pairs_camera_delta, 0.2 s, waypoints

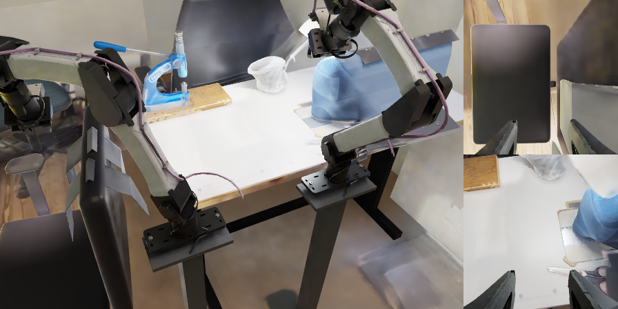R 235 -278 1057, -19 15 97, 96 -16 21, 38. L -493 -64 991, -9 47 88, 96 -18 20, 37. Camera 802, 0 -76 -65

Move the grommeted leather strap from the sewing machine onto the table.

R: position x=+25 y=-7 z=-4 rotation rx=+4.6 ry=-1.0 rz=+0.1 grip=-1 | L: position x=+26 y=-35 z=-5 rotation rx=+0.8 ry=-0.7 rz=-0.5 grip=+1
